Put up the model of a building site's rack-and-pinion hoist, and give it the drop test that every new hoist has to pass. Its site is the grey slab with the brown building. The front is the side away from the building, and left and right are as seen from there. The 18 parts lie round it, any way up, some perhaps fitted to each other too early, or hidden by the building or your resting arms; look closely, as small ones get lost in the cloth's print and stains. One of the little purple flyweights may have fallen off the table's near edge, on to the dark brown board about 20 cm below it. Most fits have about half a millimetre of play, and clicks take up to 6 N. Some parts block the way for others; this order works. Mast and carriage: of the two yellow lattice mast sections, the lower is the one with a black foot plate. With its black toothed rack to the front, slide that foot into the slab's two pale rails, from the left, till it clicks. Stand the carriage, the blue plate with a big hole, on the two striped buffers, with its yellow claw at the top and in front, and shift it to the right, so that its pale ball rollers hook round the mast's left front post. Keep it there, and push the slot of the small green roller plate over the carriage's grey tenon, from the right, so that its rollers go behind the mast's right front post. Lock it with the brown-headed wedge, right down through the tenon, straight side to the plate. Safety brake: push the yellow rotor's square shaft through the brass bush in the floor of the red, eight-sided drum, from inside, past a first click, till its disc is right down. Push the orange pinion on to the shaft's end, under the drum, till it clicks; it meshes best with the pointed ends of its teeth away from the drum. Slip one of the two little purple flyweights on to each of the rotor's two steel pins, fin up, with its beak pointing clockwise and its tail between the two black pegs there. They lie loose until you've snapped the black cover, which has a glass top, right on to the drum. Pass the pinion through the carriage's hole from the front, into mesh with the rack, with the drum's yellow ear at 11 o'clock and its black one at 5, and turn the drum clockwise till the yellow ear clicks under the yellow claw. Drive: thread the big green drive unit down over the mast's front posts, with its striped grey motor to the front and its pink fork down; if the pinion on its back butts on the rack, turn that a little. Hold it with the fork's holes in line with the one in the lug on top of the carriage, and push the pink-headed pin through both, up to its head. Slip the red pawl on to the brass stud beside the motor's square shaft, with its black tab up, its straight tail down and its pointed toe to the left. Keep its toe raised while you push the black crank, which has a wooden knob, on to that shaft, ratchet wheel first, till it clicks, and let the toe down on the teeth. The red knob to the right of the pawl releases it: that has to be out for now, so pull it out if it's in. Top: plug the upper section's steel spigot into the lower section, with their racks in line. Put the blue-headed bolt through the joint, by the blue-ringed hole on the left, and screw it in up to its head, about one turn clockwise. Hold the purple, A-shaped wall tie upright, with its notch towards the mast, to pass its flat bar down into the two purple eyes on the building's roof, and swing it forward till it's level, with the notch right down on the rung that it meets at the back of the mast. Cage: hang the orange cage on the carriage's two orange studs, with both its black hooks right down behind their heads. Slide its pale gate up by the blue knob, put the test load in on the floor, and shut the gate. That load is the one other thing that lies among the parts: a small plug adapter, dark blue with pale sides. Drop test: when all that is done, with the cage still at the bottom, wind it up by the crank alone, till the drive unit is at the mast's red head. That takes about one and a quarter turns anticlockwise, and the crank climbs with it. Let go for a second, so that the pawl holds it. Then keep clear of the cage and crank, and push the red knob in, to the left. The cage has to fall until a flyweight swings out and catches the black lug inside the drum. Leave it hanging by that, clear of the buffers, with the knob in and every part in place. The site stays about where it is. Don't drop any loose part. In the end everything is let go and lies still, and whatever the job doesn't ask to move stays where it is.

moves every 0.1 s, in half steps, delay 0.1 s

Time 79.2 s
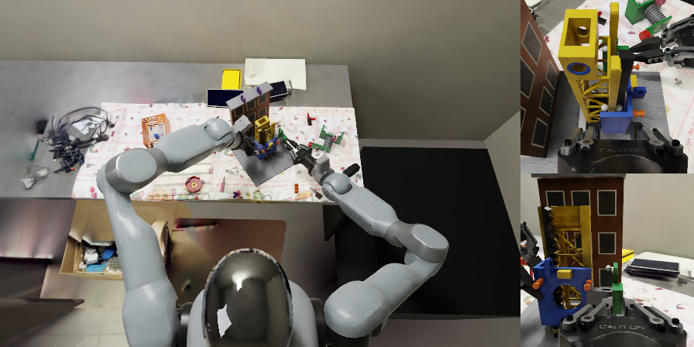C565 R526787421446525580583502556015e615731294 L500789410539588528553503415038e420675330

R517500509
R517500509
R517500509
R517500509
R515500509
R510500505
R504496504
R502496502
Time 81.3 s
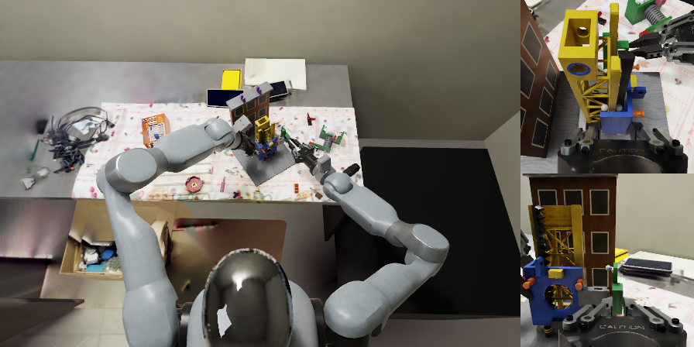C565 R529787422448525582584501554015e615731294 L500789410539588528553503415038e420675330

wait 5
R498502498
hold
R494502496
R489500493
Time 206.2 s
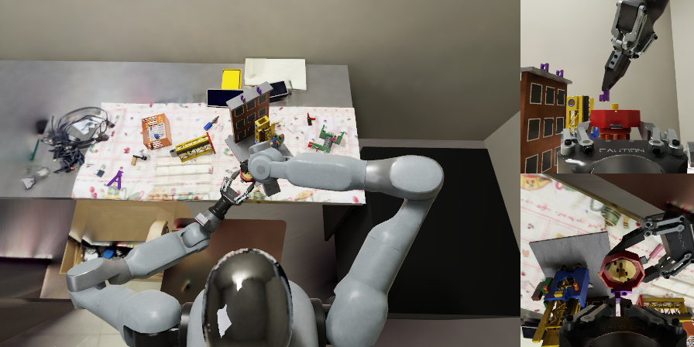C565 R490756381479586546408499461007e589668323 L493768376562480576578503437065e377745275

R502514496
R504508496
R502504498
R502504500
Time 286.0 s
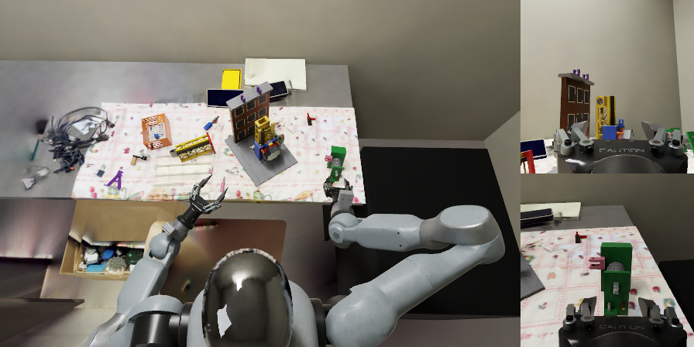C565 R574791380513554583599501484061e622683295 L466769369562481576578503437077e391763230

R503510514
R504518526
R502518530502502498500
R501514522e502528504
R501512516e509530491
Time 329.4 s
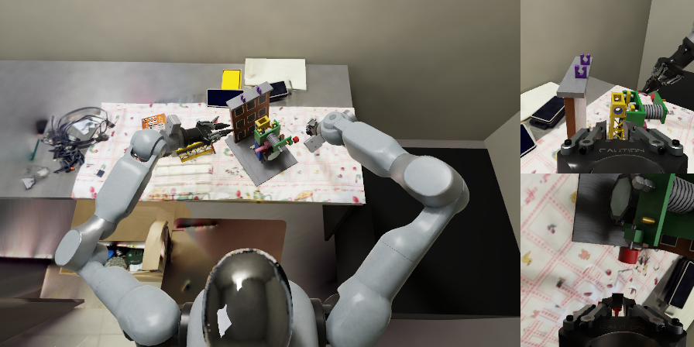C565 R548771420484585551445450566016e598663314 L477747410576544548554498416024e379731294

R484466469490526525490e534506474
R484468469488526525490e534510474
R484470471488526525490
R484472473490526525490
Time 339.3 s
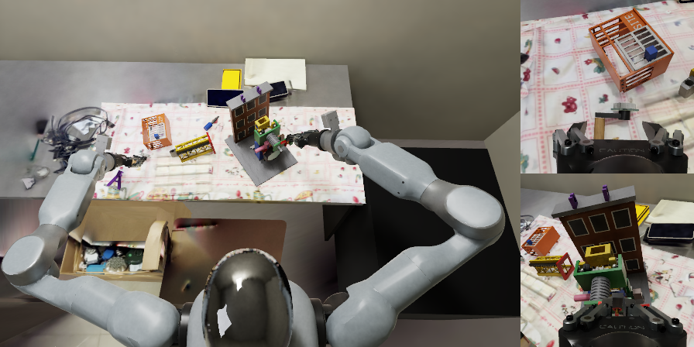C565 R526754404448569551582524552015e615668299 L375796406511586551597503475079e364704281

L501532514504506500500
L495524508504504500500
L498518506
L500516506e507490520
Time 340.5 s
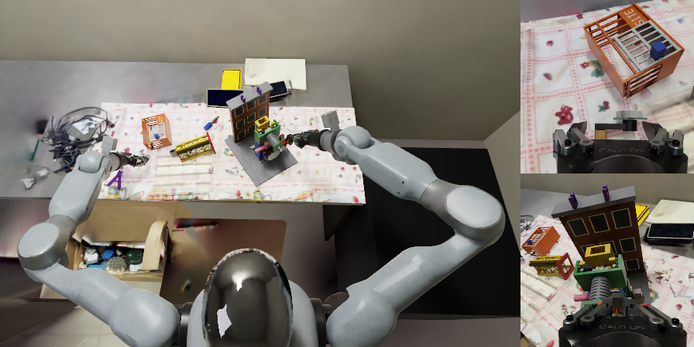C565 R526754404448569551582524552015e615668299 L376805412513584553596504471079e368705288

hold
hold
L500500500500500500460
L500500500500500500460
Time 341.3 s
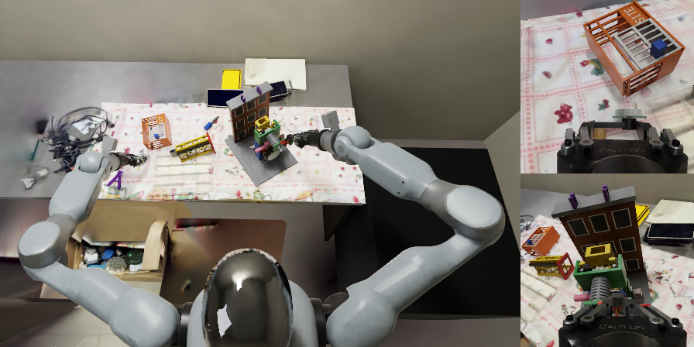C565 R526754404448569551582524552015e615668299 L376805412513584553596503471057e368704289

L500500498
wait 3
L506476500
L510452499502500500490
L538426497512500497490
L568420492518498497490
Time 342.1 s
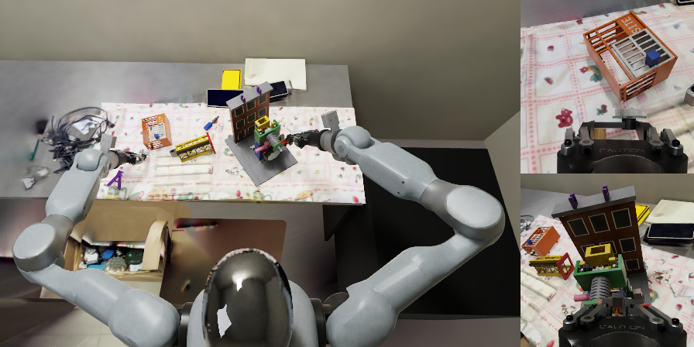C565 R526754404448569551582524552015e615668299 L377798412512583554596504472057e366702286

L591418486520498495490
L599416487520500493490
L595418486517498491490e487480461
L591418486515496491490e490480469
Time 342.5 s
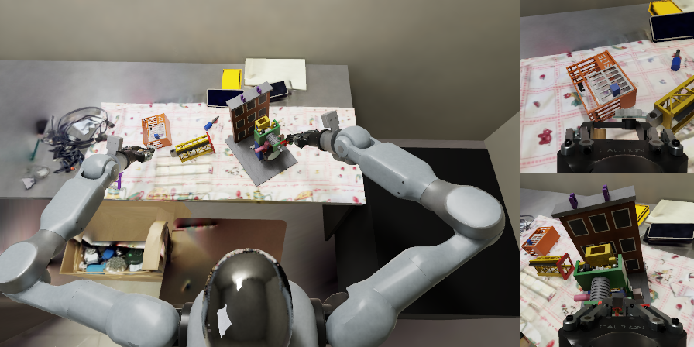C565 R526754404448569551582524552016e615668299 L392781410513575565597504476057e362699275

L593424482513496491490
L595426480513494489490
L595422480513492489490
L597424478509492487490
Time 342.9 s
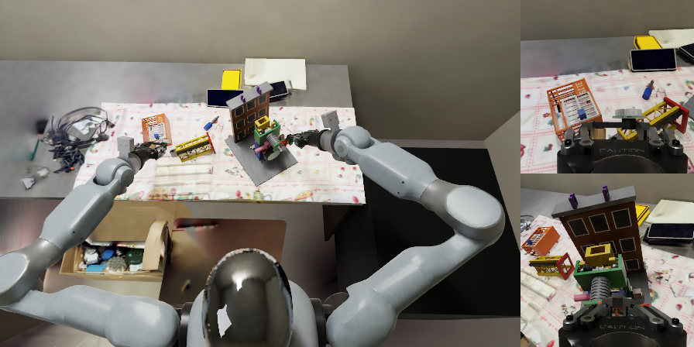C565 R526754404448569551582524552016e615668299 L409766407513567573598500483057e360697270

L599428475507492487490
L599428477509492487490
L602434473505492486490
L602438471503490484490
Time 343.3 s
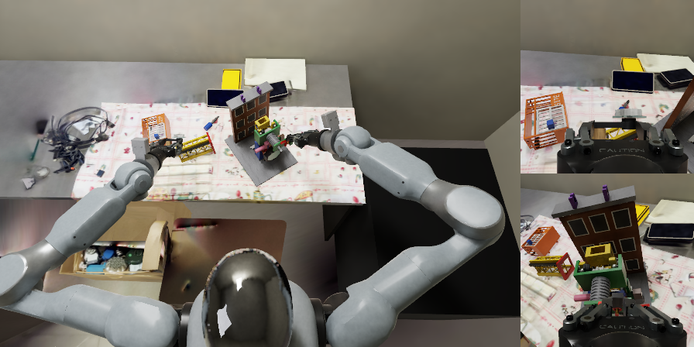C565 R526754404448569551582524552016e615668299 L427752402513562577599491491057e361696271

L591448476503492488490
L577462477501496490490
L567464480499496490490
L543476487500496494490
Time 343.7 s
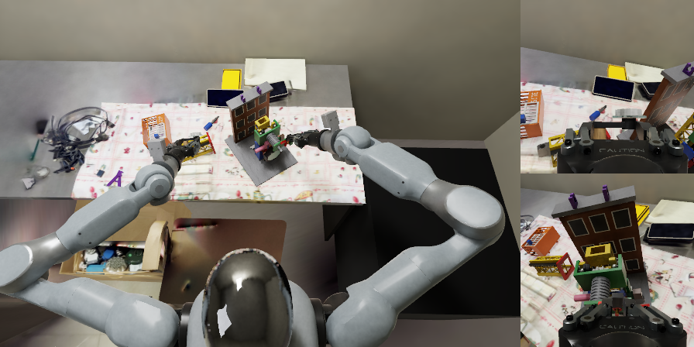C565 R526754404448569551582524552016e615668299 L444742397513561578598482498057e363695278

L547478487499496492490
L555478482497494490490
L571470479497496490490
L545480487500498494490
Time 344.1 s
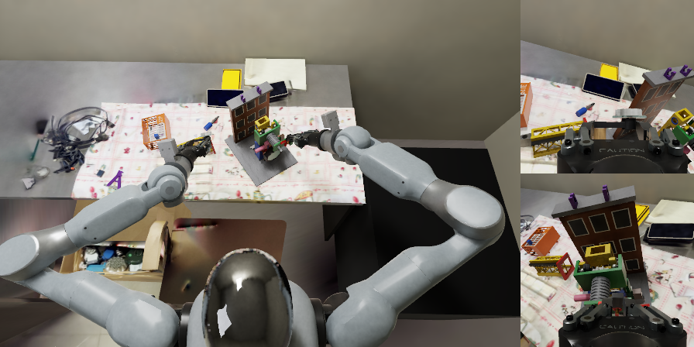C565 R526754404448569551582524552016e615668299 L454738394513561578597476502057e366694285

L547482487497498492490
L557482482495494490490
L573476477495496490490
L545486485498498494490
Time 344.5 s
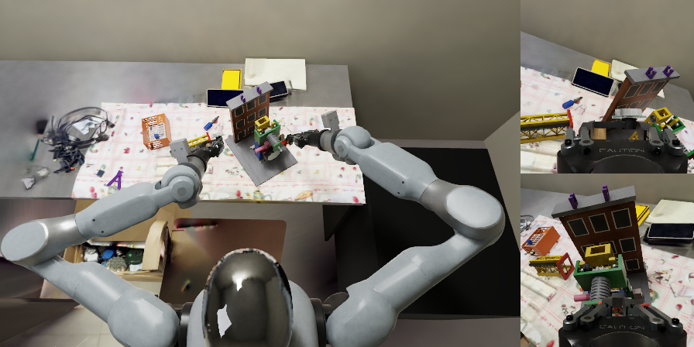C565 R526754404448569551582524552016e615668299 L465735390514563576595470507057e370692293

L545486487497498492490
L557488482493496490490
L573484477493498490490
L543488487496498494490
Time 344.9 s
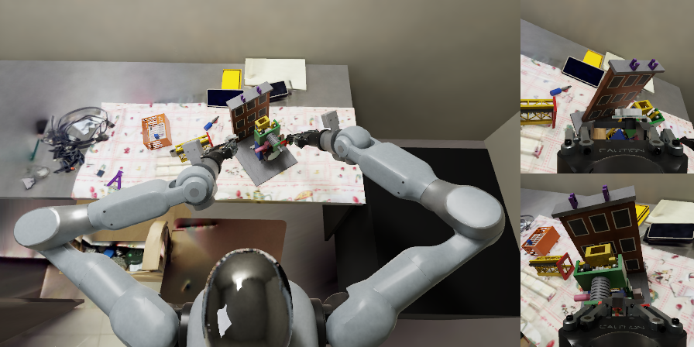C565 R526754404448569551582524552016e615668299 L476733386517565574593465510057e376690302

L545492489495498492490
L557494484491496491490
L573494477489498489490e547478547
L543494489495498492490e530478526
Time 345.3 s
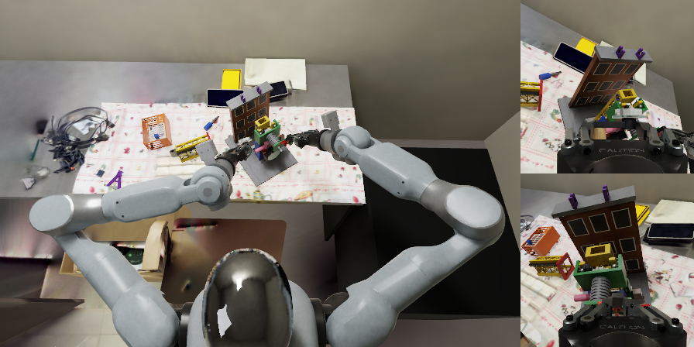C565 R526754404448569551582524552016e615668299 L488732382519568570590460514057e383689310

L542500491494498494490
L557508484489496491490
L571504483489498489490
L543506489492498495490
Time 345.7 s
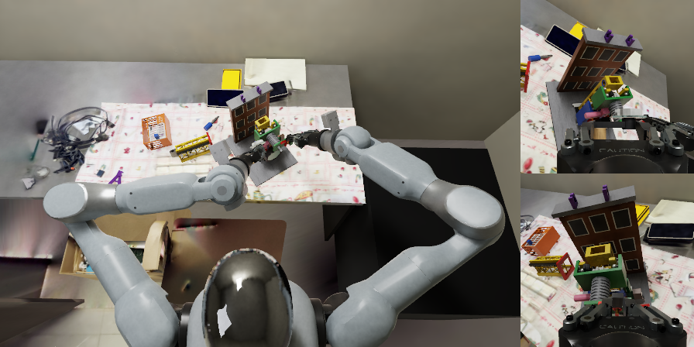C565 R526754404448569551582524552016e615668299 L499732379522571567587455519057e391686317

L542514495492498495490
L554524494487496491490
L566530492485496489490
L540516497491498493490
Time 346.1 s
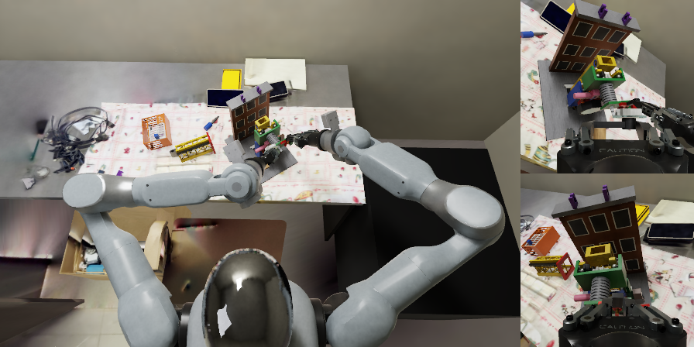C565 R526754404448569551582524552016e615668299 L509736377525575561585453524057e400688323

L532528504491498493490e523538517
L539544509487494491490e531554520
L545558509483494489490
L527530510491496493490
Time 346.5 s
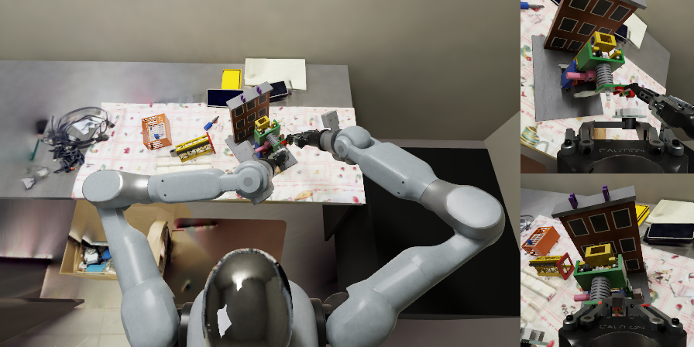C565 R526754404448569551582524552016e615668299 L518744377528579555581450530057e406695327

L513536517494494494490
L516554523492492495490
L512566525488492495490e520568503
L507542520492494497490e514560501
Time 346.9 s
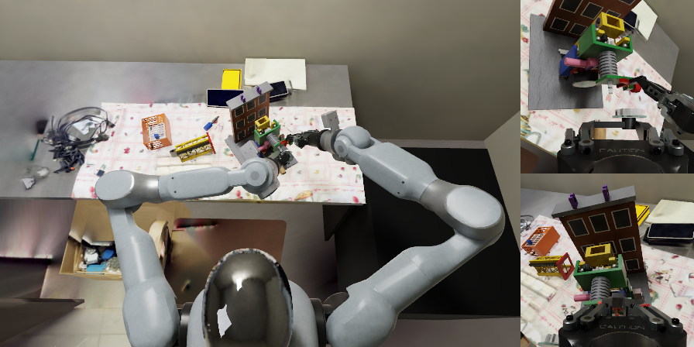C565 R526754404448569551582524552016e615668299 L522754380529581551578449537057e410702328

L503532518494494496490
L505526520498494496490
L501532518496494496490
L501526514
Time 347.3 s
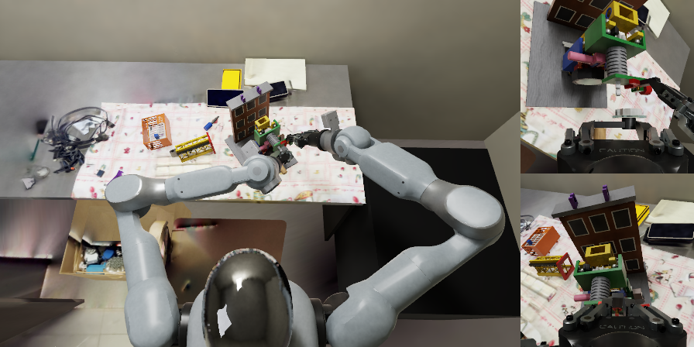C565 R526754404448569551582524552016e615668299 L523761384529582549575448542057e412711328

L499522512498498498490e506530496
L501516508498498498490e506530496
L500514506
L501510510498498498490
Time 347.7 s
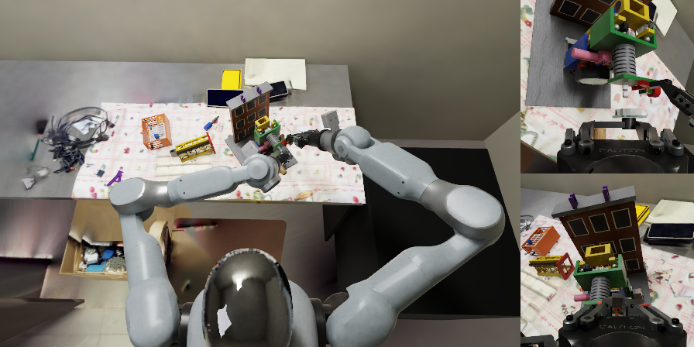C565 R526754404448569551582524552016e615668299 L522766386530583548573448544057e413716328

L501512510
L503512508498496498490
L502508504
L502504502
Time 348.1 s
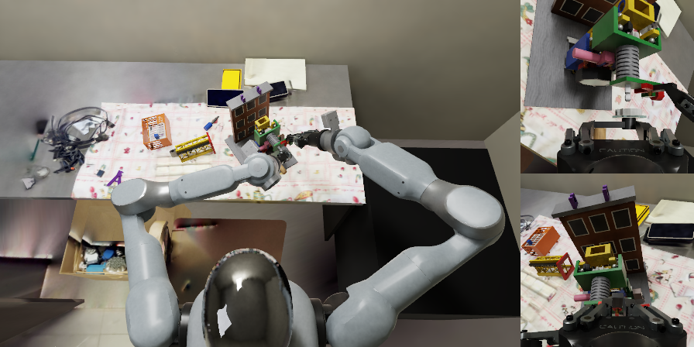C565 R526754404448569551582524552016e615668299 L523768387529583547572448546057e413717328

hold
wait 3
L496500506502500502490
L493500511
L491500513502500504490
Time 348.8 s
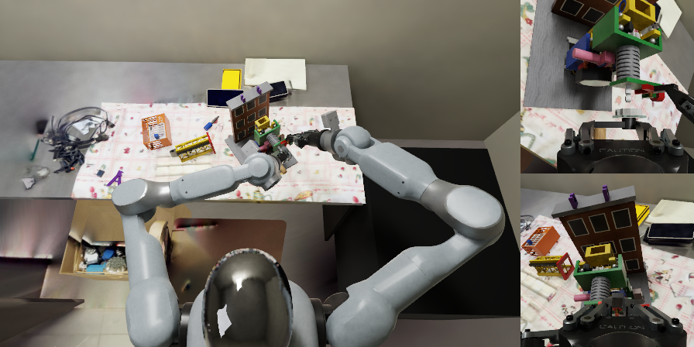C565 R526754404448569551582524552016e615668299 L522768388529583547572448546057e413717328

L493498511
L494498506
hold
hold
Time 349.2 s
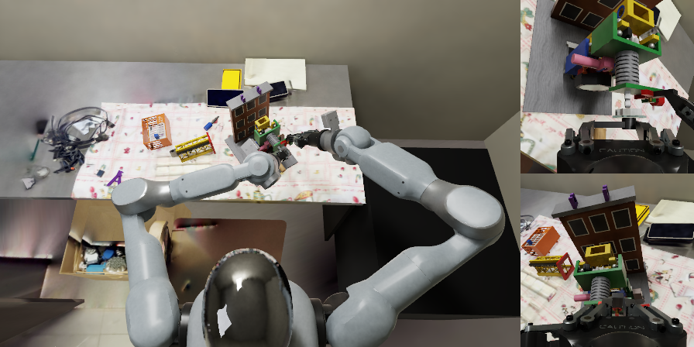C565 R526754404448569551582524552016e615668299 L521768389528583548573449546057e413717328

hold
L498500500
L496502500
L494502504
L492500507
L493500509
L495500510
L495500508
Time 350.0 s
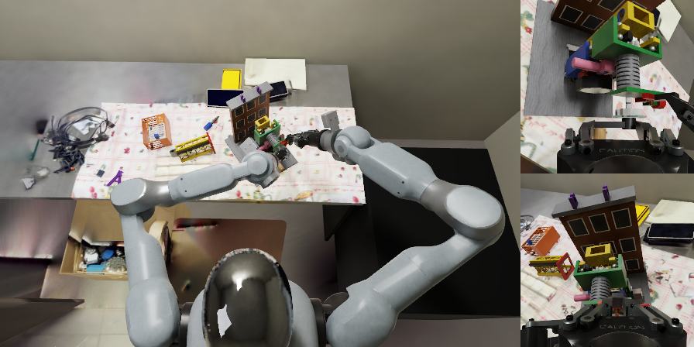C565 R526754404448569551582524552016e615668299 L520768391528583548573449545057e413717327

L496500504
hold
hold
L496500504
L495500508
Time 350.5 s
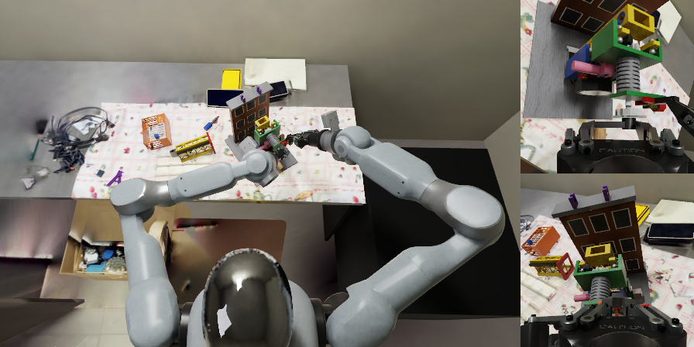C565 R526754403448569551582524552016e615668299 L520768391528583548573449545057e412717327

L493500511
L495500508
L493500511
L491500513
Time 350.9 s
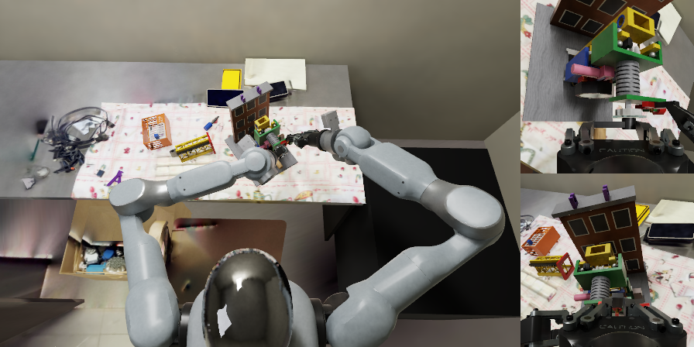C565 R526754403448569551582524552016e615668299 L519768393528583548573449545057e412717327

L489500515e500512496
L487500517e500514496
L489498517
L489500517
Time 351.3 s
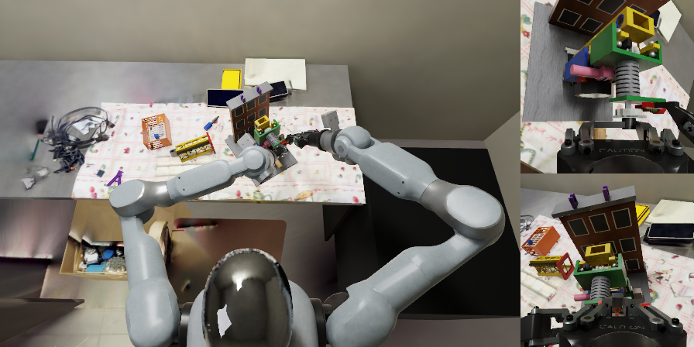C565 R526754403448569551582524552016e615668299 L519768393529583547574449545057e412718327

L489500517
L489500517
L487500517
L487500517
L487500517
L487500517
L487500517
L487500515
L487500517
L487500517
L487500517
L487500517
L485500519
L485500519
L485500519
L485500519
L485500519
L485500519
L485500519
L485500519
L485500519
L485500519
L485500519
L485500519
L485500519
L485500519
L483500521502494500490
L483500523502492500490
L483500523502492500490
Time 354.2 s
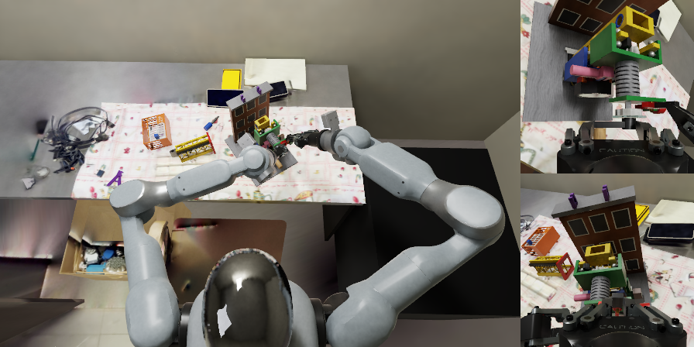C565 R526754404448569551582524552016e615668299 L519768393529584546574449544057e412718327

L483500523502492500490
L483500523502494500490
L481500523504494500490
L481500523504494500490
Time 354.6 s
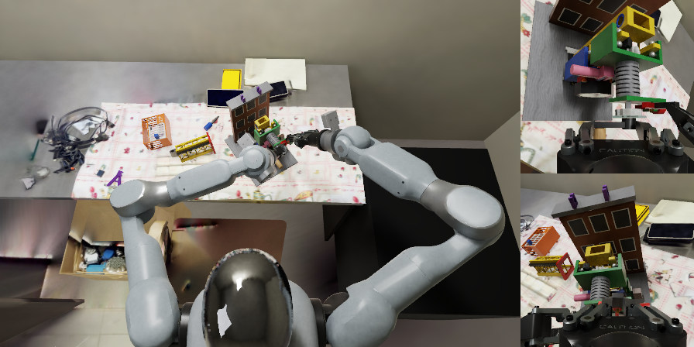C565 R526754404448569551582524552016e615668299 L519768393529584547573449545057e412719327

L483500521502494502490
L493500509
L493498509
L493498509
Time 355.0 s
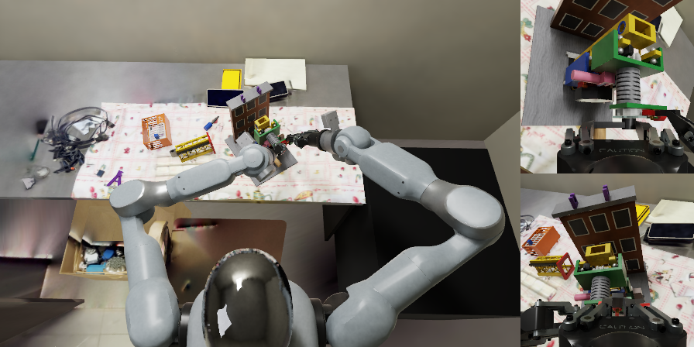C565 R526754403448569551582524552016e615668299 L518768395528583548573449546057e412719327

L493500509
L493500509
L493498509
L493498509
L493500509
L493500509
L493498509
R496500498509500485490 L493498509
R494500496518500473490 L493500509
R494500494513498481490 L493500509
R498500496 L493500509
